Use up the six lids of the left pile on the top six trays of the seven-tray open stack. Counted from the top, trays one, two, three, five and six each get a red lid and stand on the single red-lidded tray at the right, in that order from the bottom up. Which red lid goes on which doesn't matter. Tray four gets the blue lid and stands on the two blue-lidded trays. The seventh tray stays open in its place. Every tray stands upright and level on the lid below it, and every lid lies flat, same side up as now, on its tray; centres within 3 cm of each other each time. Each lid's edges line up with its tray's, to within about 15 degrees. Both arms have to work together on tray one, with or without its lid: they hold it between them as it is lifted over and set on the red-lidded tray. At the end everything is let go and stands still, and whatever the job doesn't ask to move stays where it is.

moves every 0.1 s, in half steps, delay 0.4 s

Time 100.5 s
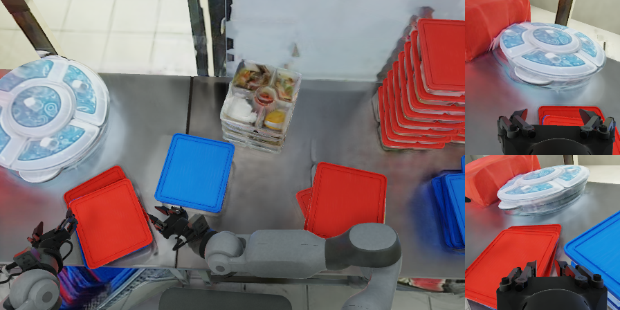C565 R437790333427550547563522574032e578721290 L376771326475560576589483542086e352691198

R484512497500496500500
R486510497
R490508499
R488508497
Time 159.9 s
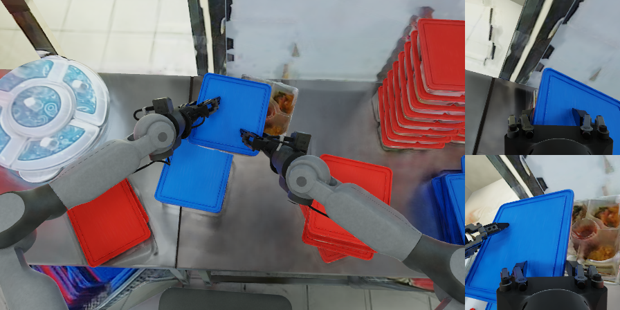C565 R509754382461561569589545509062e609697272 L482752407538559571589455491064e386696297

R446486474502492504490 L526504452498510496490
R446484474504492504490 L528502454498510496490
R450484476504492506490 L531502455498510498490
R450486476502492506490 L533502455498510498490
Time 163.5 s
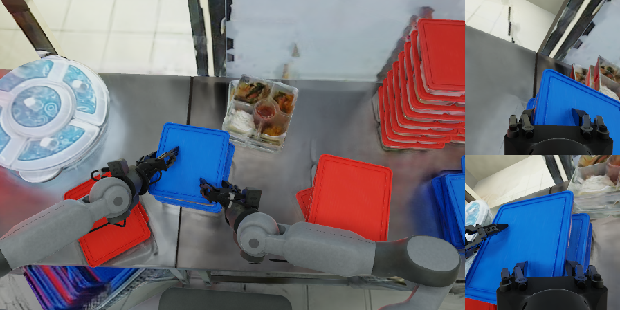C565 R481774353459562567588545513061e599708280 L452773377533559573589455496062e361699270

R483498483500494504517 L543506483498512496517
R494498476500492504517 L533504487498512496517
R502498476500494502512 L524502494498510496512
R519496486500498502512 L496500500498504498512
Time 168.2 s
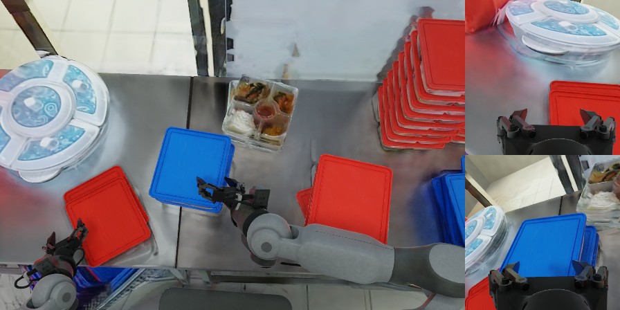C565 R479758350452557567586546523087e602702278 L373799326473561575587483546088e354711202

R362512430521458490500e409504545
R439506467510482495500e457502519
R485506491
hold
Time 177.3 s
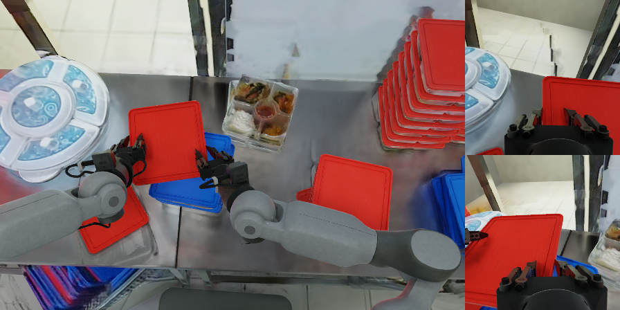C565 R477745364457553573590518540032e596704284 L433745375500560580598484512036e368656270

R508502505 L543502517500510498500
R506502506498502500500 L541504515500508498500
R508504505498502500500 L541504515502508498500
R508502505498502502500 L541504515502510498500
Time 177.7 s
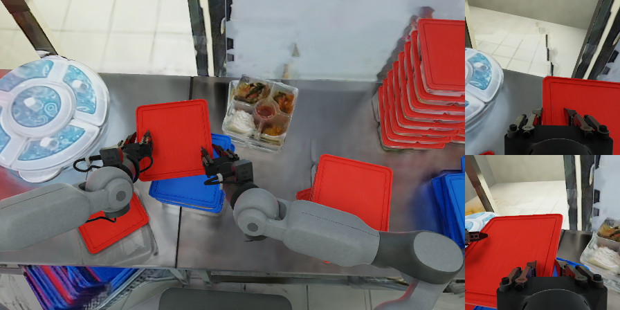C565 R481746367460553575591517536032e597705283 L437746379502560580598484509036e371656275

R509502507498502502500 L541504515500510498500
R509502507498504502500 L541502517500508498500
R507500508 L541502515500508498500
R509500507500502502500 L541504515500508498500
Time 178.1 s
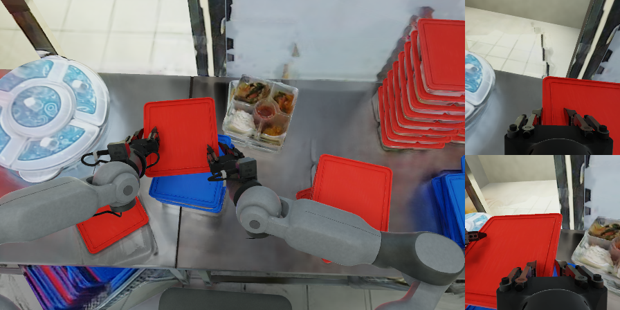C565 R485748369463555575593517533032e598705282 L441748382505560580598484506036e374656279

R509500507500502502500 L541504515500508498500
R507502508498502502500 L541504513500508498500
R506502506498502502500 L539504511500508498500
R504500506500502502500 L539504509500508498500
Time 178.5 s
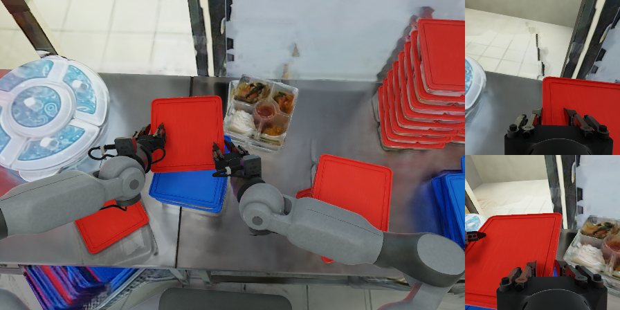C565 R489749371466555576594517529032e599705281 L446749386507560580599484503036e377656282

R502498504500502502500 L537504509500508498500
R498496502 L530502504500506498500
R496496500 L528500502500506498500
R498498502500500502500 L530500504500506498500
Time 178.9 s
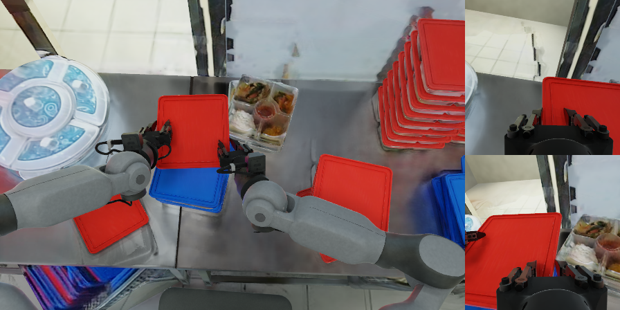C565 R492750373469556577595517526032e600705281 L450750389509560580599484501036e380656285

R498498502 L533502505498506498500
R498498502500500502500 L530502504498506498500
R498498502 L530500504500506498500
R496498500500500502500 L528502502500506498500
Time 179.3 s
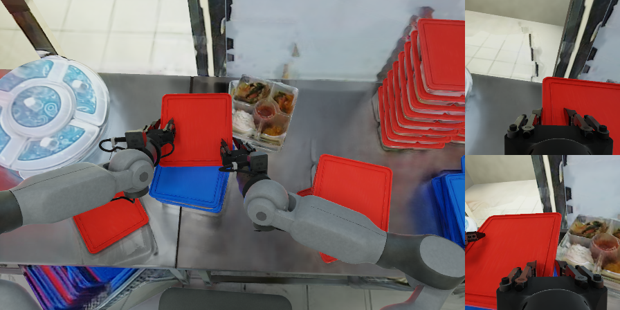C565 R494751375470556577595517524032e600705280 L452750391511560580599484499036e382657287

R496496500 L528502502500506498500
R494496500498500502500 L528500502500506498500
R496498500 L528500502500506498500
R496494502 L528500502500506498500
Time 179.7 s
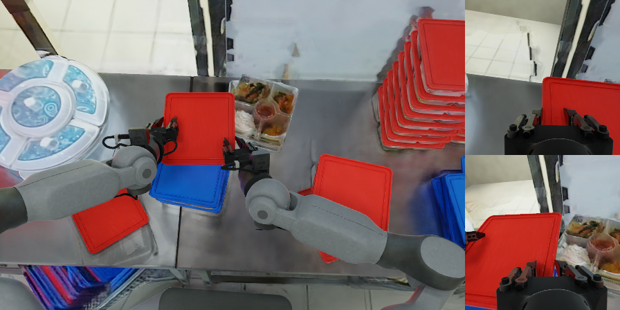C565 R496752376471556578596517523032e600705280 L454751392512560579599484498036e384657289

R494494502502500502500 L526502502
R494494502 L528502502
R494496500 L526502502
R494498498 L526500500500506498500
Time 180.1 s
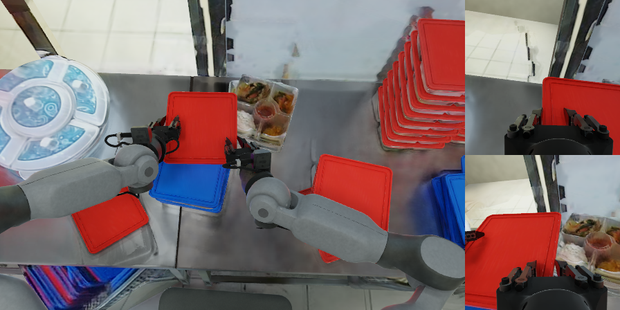C565 R497752376472557577596517521032e600705280 L455751393513560579599484497036e385658290

R494498500498500502500 L526500500500506498500
R494498500 L526500500500506498500
R492494499 L524500500
R490492499 L520500498
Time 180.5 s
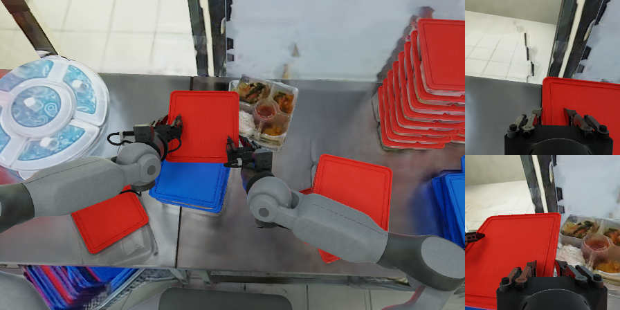C565 R498752377473557578596517520032e600705280 L457752395513560579599484496036e386658291

R488492499 L520500496
R488492497 L520498494
R488492497 L520498494
R488492497 L520498496
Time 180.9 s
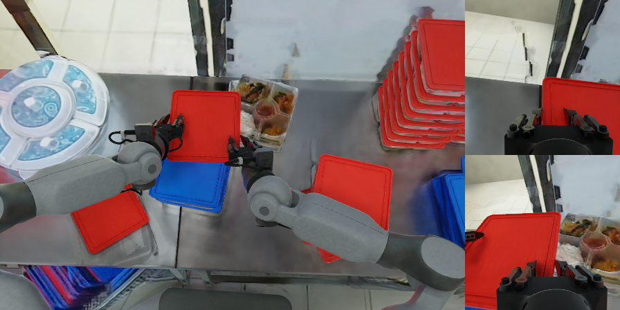C565 R499753377474558578597517519032e600705280 L458752395514560579599483495036e387658291

R488492497 L520500496
R488492497 L520498494
R496494502502500502500 L528502502500506498500
R505498508500502502500 L539504509500508498500
R511502509 L545506513498508500500
R511502509500502502500 L545506513500508498500
R511500507500504502500 L545504513500508498500
R509502507 L543506511500508498500
R511502509500502500500 L545504513500508498500
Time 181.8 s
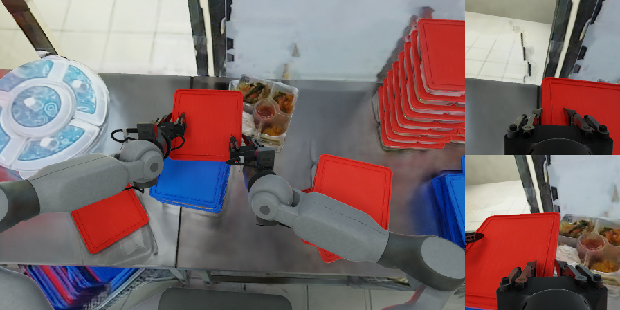C565 R501753379476558578597517518032e601705279 L460753397515560579598484494036e388659293

R511502509500504500500 L545506513500510498500
R511502509 L545506513500510498500
R507502510500502502500 L541506511500508498500
R509504509498502502500 L543506511498508498500
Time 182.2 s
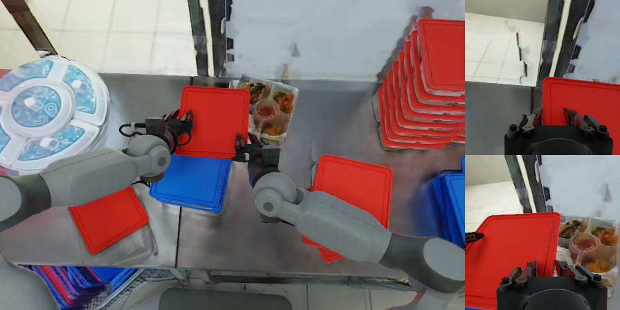C565 R505755381478558579597517514032e601705279 L465754400517560578598484491036e392660296

R511504509498504502500 L545506511498508498500
R511502509 L545504513500508498500
R511502509500502502500 L545506511500508498500
R511500511500504502500 L543506511500508498500
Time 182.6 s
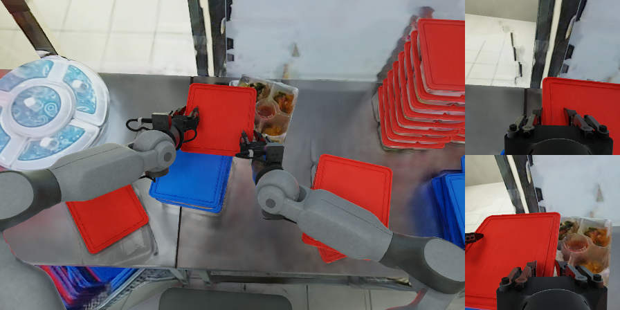C565 R509756383481558579598517511032e602706278 L469756404520560578598484488036e396662299

R509500511 L543506511500508498500
R509502511500502502500 L543506511500508498500
R511502511500504502500 L545506511500508498500
R511502511 L545506511498508498500
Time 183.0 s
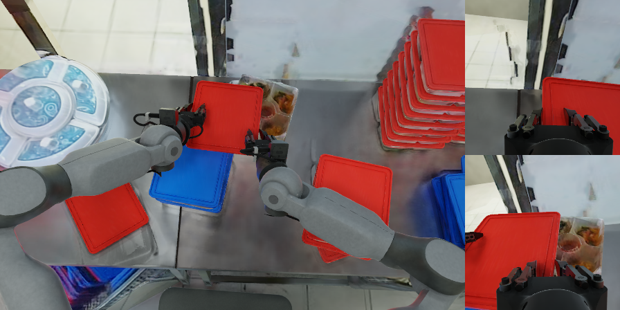C565 R513757385484559579598517507032e602706278 L474757407522560577598484485036e400663301

R509500509500502502500 L543506511498508498500
R509500511500504502500 L545506511500508496500
R511502511 L545506511500506498500
R509502511500504502500 L543508511500506498500
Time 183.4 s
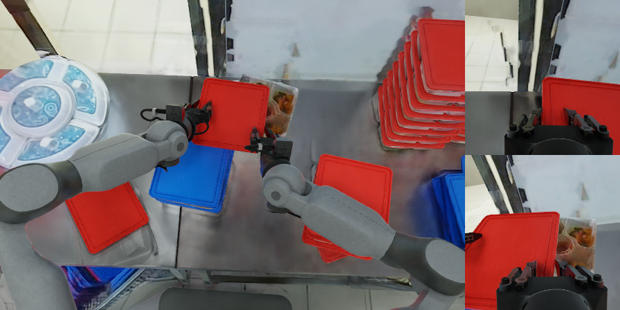C565 R517759388487559579599517504032e602706277 L479758411524560576597484482036e404665303

R509500511 L545506511500508498500
R507500511500502502500 L541508509498508498500
R509500511500502502500 L543506511498508498500
R511502511500504502500 L545506511500508498500
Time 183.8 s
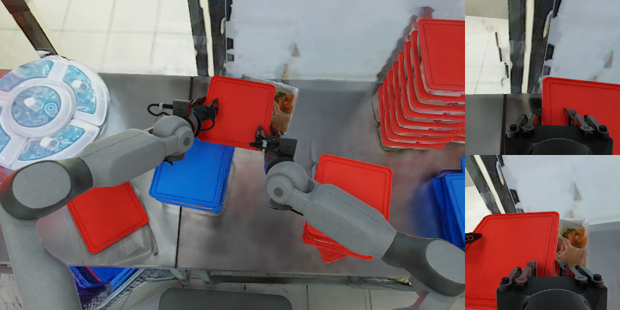C565 R522760390490560580599516500032e603706277 L484759414526560576596484479036e408667306

R509502511498504502500 L545508511500508498500
R509502511498504502500 L543508509498508498500e519526511
R507500513 L541506509500506498500e517528509
R509500513502502502500 L543506511500506496500
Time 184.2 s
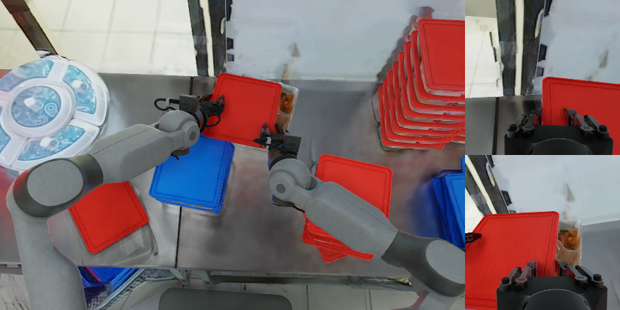C565 R526761392493560580599516497032e603706277 L488761417529560575596484476036e412670307

R511502513502504502500 L545510509498508498500
R509504511 L543510509498508498500
R509504511500502502500 L543510509500506498500
R507504511 L541510507500506498500
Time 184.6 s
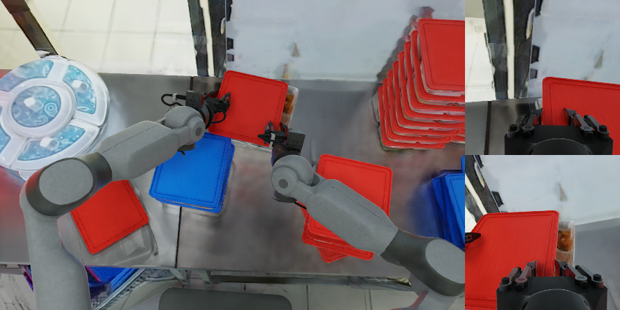C565 R529763395495561579598516493032e602707277 L493762421531560574595484473036e416674309

R505510510500502502500 L538516503498506498500e517532507
R500516506 L534522501498506498500e512538505
R500522506 L532528502498504496500
R500524506500500502500 L532526502500506496500
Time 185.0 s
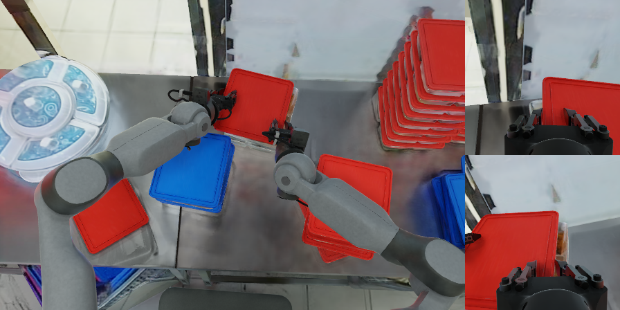C565 R533764397498561579598516490032e602707277 L498764424533560573594484471036e421677311

R500520506 L532522500500506498500
R492520503 L524526496
R490524501 L520530494
R488516499 L517524491e500528500
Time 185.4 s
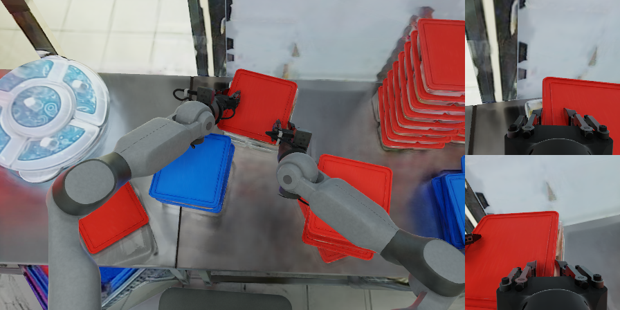C565 R536768399499561579598517489032e602708277 L501768426535560572594484469036e423683311

R489514493 L517520487e494526498
R491512489 L513520483
R497512484 L505518488
R505504484 L500512498
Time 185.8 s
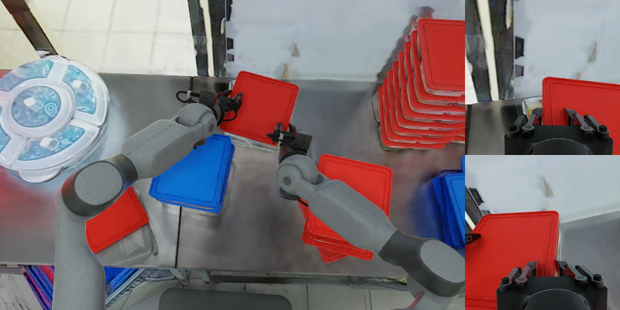C565 R537773399500561579598517488032e602710277 L502772427535560572593485467036e426687312

R511496489500500500540 L494502504498502498540
R515494493500500500540 L488498505498500500540
R509496507500504506540 L490498495496506496539
R504498522501508510528 L495498484493512492520e467508495
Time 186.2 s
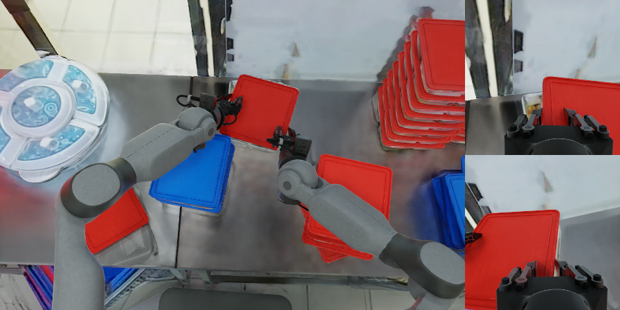C565 R537775397499561579598517489031e603711276 L503775426536560572593484467036e424690312

R498498530501510512517 L492502481491514491509e465512495
R496500524499508510507 L501504482491510491500
R496500524499506510500 L501504482491512493500
R496498528501508512500 L500502480491514493500
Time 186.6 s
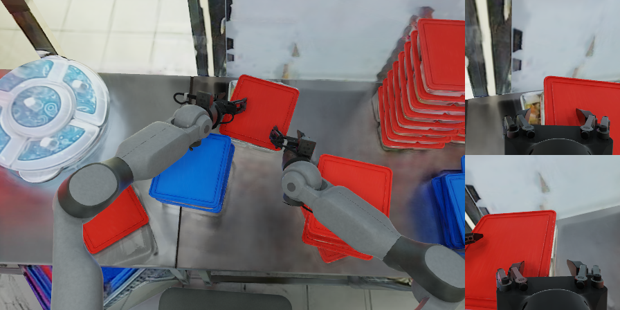C565 R539775397499561580597519487076e604711274 L501775425540560569591481464079e422690311

R498500530501510512500 L491502483491512493500
R496500522499506510500 L493502487491510493500
R496500524499506510500 L493502487491510493500
R498498528501508512500 L493504483491514493500
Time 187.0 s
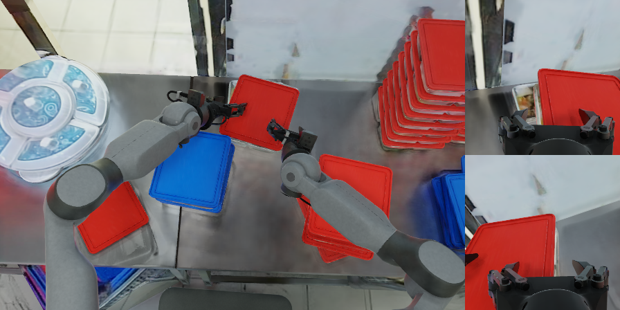C565 R539775402499561579595526481088e601712277 L501775421550562561586473456085e417691311

R496500528501508512500 L491506483491512493500
R498500528499508512500 L491506485491512493500
R498500530499510512500 L495506482491514493500
R498498528501510510500 L493506485491512493500
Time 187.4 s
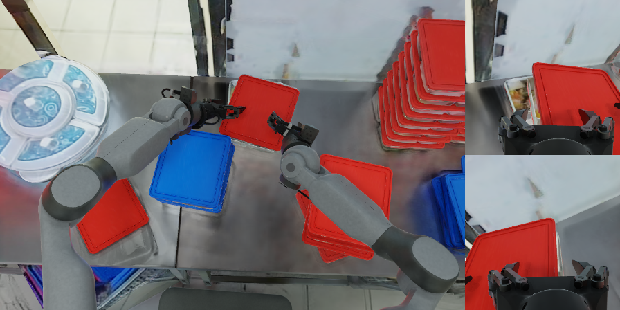C565 R539776407499561579591533476088e598714279 L501775417559562552580466450085e415691310

R494500527501508512500 L497504482491512493500
R494500529499508512500 L496506480491514493500
R498500530499508512500 L497506482491514493500
R495506518501504508500 L495516492494506496500
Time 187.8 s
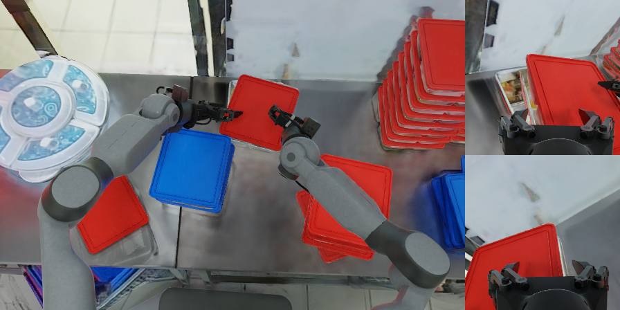C565 R539776413500561579587540470088e595715281 L500775413567561542572458445085e415693310

R498516506 L498524500
R492520501 L510522495
R486516503 L518516495
R478508504500500500486 L522508496500500500485
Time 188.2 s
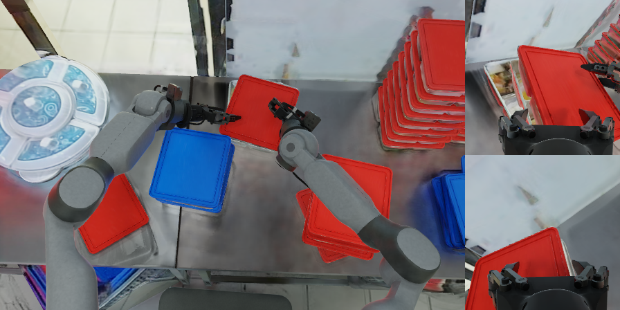C565 R539776418499561579582546465088e591716284 L499776409574560532565451441085e417695310

R478504502500500500486 L522506496500500500485
R478502502500500500480 L524502496500500498480
R478500500500500500488 L526500496500500498488
R474498498500498500486 L526502494500502500487
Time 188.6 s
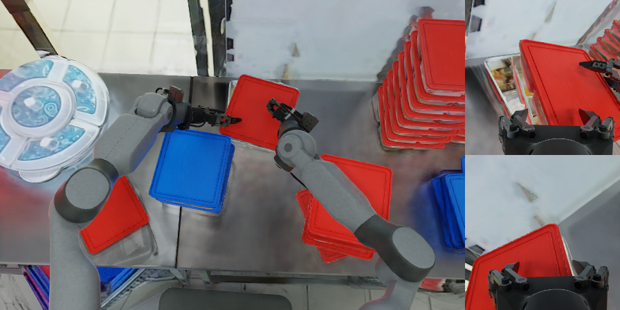C565 R537779419499561579581547465086e589718285 L500779409573560531565451442083e418697310

R468498498500496500486 L529502492498502500488
R468488498500494502484 L529492490498502498485
R466478497500494502490 L527484488500504498486
R468444500500494502490 L529448492500504498486
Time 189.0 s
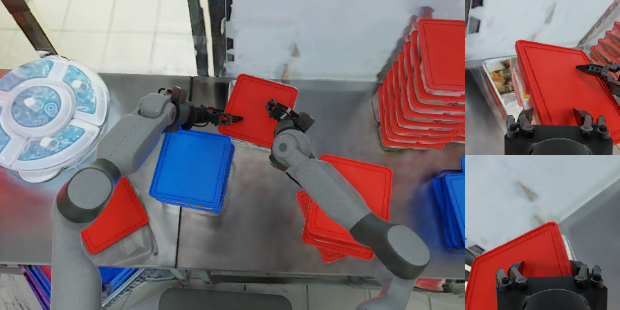C565 R536780419501561579581546463073e587718286 L502779410573560533566451442067e419697311

R471412508500494504490 L532416500
R478390504504494506490 L542392493502504494488
R481392489504494504490 L546394476501504492488
R488404473502492504490 L555406458500504494488e477426492
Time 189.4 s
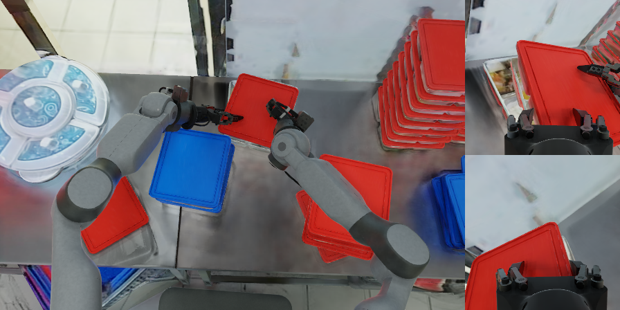C565 R536778419503562578581544462072e587717286 L502778410572562533567452443065e419696311

R493410466502492504490 L562410449500504494490e483426491
R502422454502492504490 L571422434502506496490
R506432443502490504490 L574432424500506494490
R511436439502490504490 L580434420500506494490
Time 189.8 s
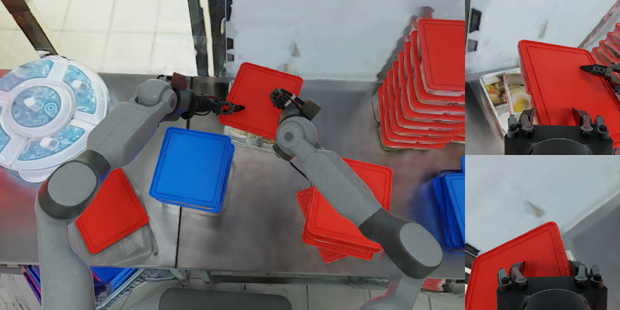C565 R539762418502562578581545462069e591711285 L503762409571562534568453444063e415685310

R511432439502490504490 L582430419500504494490
R511432439502490504490 L582428419500504494490e499442486
R509432439504490504490 L580430420501506492490e503442486
R507434437502490504490 L578432418502506494490
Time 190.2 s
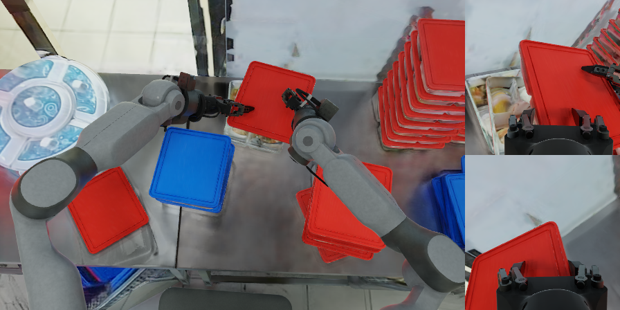C565 R546749409501562578581545463069e601706279 L510750400570562535569453445062e409673307

R505438435502490504490 L580434414500506496490
R498440446504490504490 L572438424500506494490
R494448452502490504490 L569444432502506494490
R478466472502490504490 L552462452500506494490
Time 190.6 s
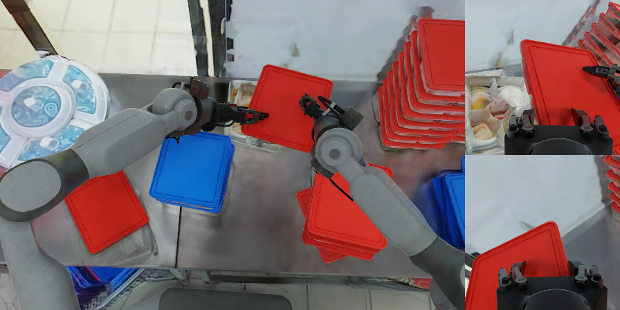C565 R555739397500562578582545464068e611702268 L519739388570562536570453446061e407663304

R465478489502492504490 L540472469500506494490
R460488495502492504490 L534482477500506494490
R458490497502492504490 L534482477500506494490
R458490497502490504490 L532482477500506494490
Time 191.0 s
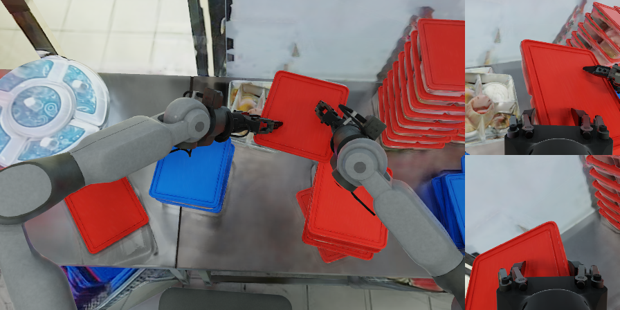C565 R562731388500562578582545465068e617699259 L526732379569562537570453447061e407658302

R458490497502490504490 L532482477500506494490
R458490497502490504490 L532482477500508494490
R458490497502490504490 L532482477500508494490
R463492487502490504490 L540484469500506494490
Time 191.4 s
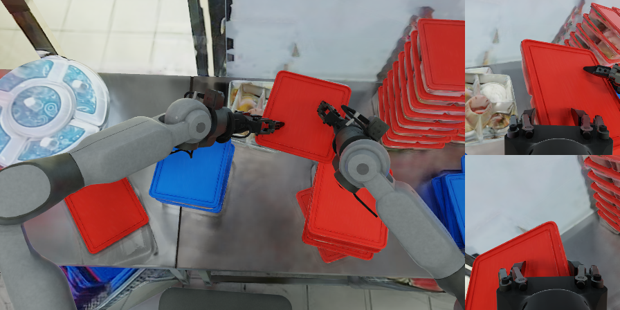C565 R563730387500562578582545465067e618699258 L527731378569562537570452447061e407657302

R470494478502490504490 L547486458500506494490
R474496474502490504490 L551488454500506496490
R476496474502490504490 L553488454502506496490
R474496476502490504490 L551486456502506494490e504512506
R472496474500490506490 L549488454500506494490e503516508
R472498472500490506490 L548488452500506494490
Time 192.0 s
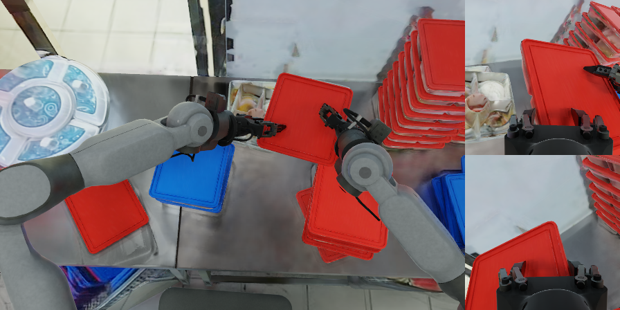C565 R564730385500562579583544465067e619698256 L528732376569562537571452448060e407657302

R472496472502490504490 L550486452500506494490
R474498472502488504490 L550488452500506494490
R472496476502488506490 L549486456500506494490
R472498476500490504490 L549486456500508494490e507518510
